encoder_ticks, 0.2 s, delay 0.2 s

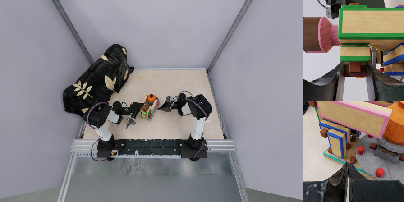R joints 15 114 32 69 -81 -15, 267 -62 82, -11 99 -3, 99 11 3, 2. L joints -18 102 18 82 70 93, 264 66 144, 4 -100 0, 1 0 -100, 31. Camera -150 -21 979, 48 2 -88, 1 -100 -2
2218,3341,2415,2832,1125,1877,2,1844,3210,2248,2983,2842,3109,31

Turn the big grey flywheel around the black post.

2222,3345,2415,2801,1130,1873,2,1844,3210,2248,2983,2842,3109,0
